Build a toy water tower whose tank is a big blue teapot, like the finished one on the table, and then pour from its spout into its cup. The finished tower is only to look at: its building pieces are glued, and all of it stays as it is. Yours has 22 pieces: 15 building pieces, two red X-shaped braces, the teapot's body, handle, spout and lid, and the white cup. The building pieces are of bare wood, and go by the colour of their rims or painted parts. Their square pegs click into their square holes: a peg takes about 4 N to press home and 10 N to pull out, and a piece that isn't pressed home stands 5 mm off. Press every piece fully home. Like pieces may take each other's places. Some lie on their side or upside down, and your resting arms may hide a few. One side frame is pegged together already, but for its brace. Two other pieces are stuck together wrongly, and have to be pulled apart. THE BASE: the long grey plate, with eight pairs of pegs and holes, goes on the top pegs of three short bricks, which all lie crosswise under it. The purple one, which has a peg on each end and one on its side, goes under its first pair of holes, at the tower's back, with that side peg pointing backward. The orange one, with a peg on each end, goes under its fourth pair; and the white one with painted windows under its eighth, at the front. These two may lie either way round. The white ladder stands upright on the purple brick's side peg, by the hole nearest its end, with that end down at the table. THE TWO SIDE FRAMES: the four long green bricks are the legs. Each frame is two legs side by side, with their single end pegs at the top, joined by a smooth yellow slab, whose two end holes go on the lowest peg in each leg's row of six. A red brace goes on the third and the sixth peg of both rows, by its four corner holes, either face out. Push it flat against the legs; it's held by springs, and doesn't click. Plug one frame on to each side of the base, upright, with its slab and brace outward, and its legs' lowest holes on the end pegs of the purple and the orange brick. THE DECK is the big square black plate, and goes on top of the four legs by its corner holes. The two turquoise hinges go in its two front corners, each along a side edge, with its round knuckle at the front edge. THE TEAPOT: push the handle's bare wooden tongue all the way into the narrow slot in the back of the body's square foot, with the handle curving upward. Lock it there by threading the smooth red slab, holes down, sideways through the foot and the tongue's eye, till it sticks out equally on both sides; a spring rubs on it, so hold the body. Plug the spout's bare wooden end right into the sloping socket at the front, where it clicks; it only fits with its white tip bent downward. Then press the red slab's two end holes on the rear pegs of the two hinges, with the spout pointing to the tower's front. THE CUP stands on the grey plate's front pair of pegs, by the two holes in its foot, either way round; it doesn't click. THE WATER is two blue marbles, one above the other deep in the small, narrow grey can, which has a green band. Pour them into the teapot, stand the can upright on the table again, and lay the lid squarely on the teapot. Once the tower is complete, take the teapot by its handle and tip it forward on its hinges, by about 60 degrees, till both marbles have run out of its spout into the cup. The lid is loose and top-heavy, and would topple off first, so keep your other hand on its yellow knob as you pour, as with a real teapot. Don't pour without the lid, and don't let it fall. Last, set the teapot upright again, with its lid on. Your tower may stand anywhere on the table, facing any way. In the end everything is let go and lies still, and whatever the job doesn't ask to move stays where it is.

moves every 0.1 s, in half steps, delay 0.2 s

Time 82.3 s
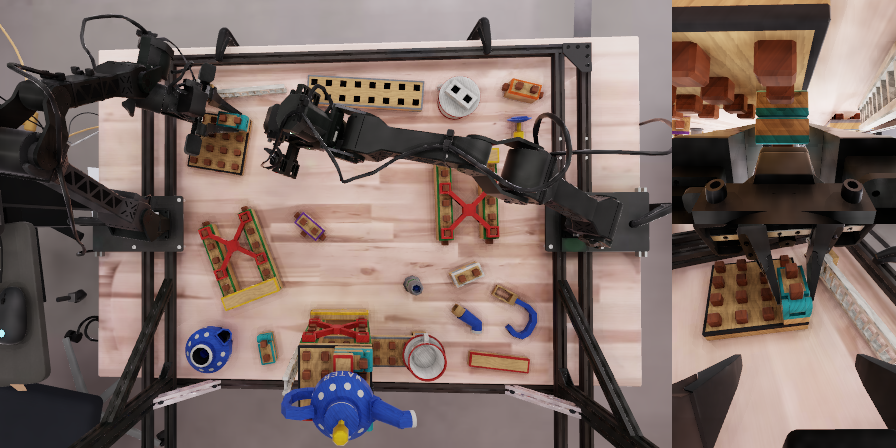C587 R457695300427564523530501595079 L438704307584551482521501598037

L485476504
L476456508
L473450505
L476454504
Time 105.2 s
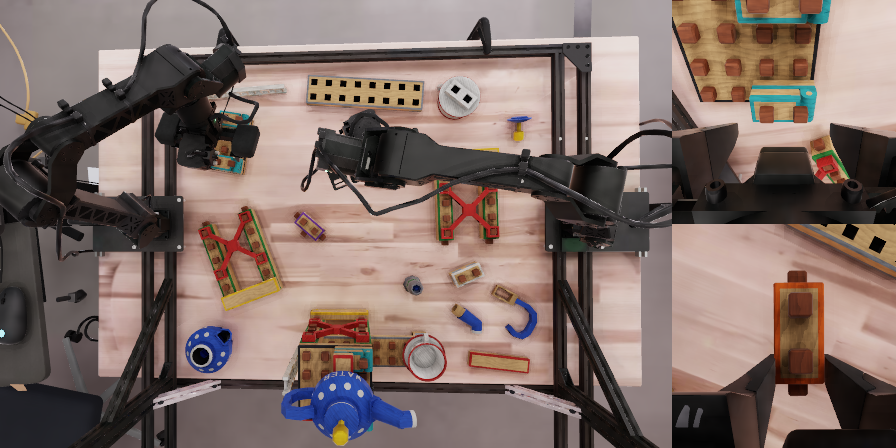C587 R504689281486596525590502543031 L431693286494594465598500483075

R465556431508456502490
R483532467504478502490
R493512488502492501490
hold
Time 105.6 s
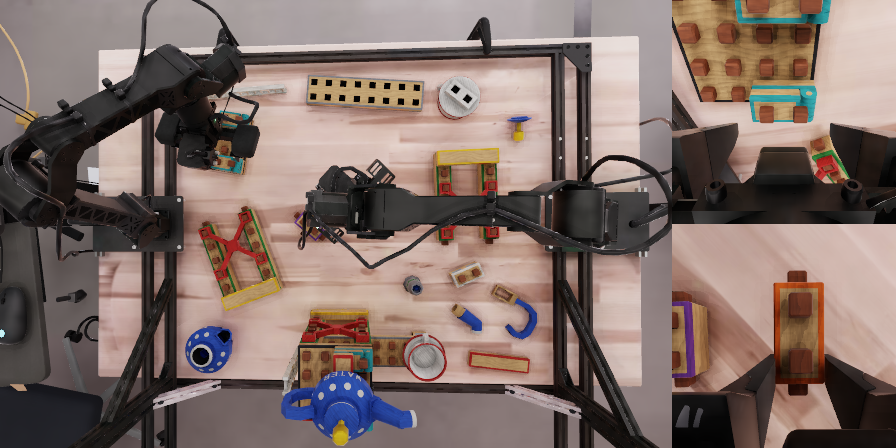C587 R495700265475594523567500575031 L431693286494594465598500483075

hold
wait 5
R500510500
R500520500
R500528500
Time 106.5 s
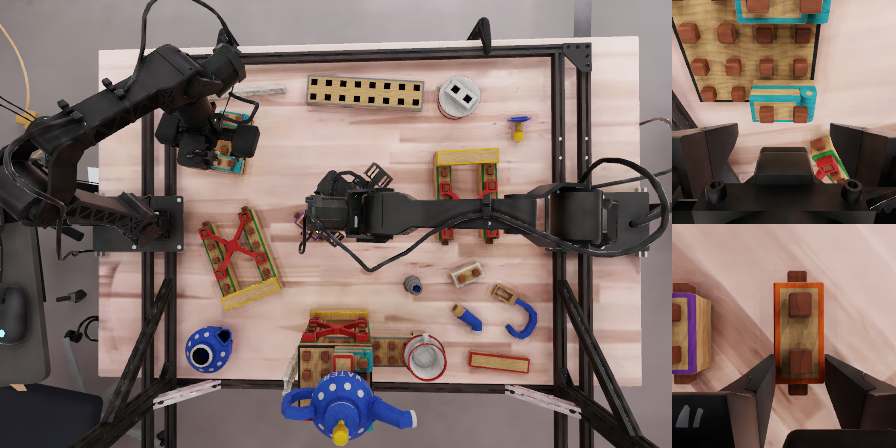C587 R494701264475594523565499576031 L431693286494594465598500483075

R502534501
R502522501
R500510500
hold
